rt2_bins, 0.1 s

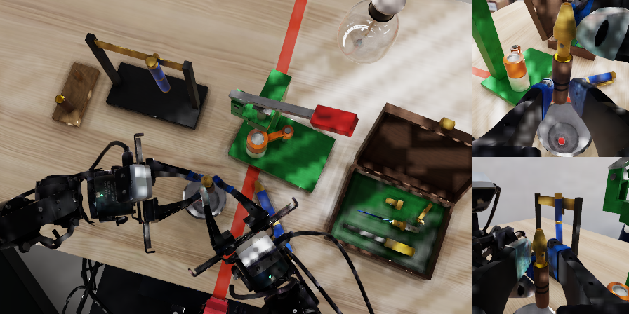R 233 42 156, 63 75 21, 76 -65 1, 14. L 236 55 107, 39 -91 -16, -92 -39 -2, 15. Camera 135 -21 818, 21 6 -98, 27 -96 0

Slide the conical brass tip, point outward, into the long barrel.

0 128 128 128 128 128 128 255 128 128 128 128 128 128 255
